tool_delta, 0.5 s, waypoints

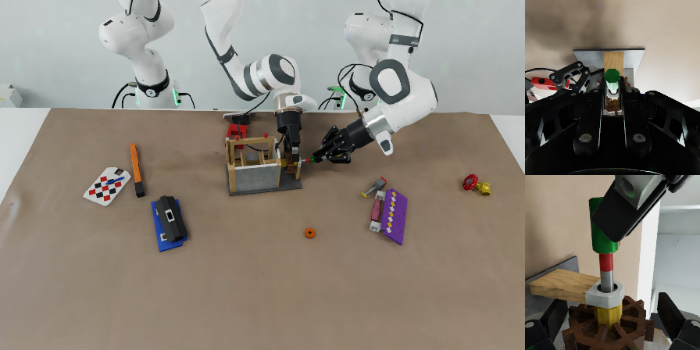R 114 784 625, 8 38 -92, 3 -92 -38, 88. L 189 769 651, -75 65 -10, 12 0 -99, 17. Camera 853, 2 80 60, 100 -3 0

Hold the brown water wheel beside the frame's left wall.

R500500500500500500500 L489506518500501499483
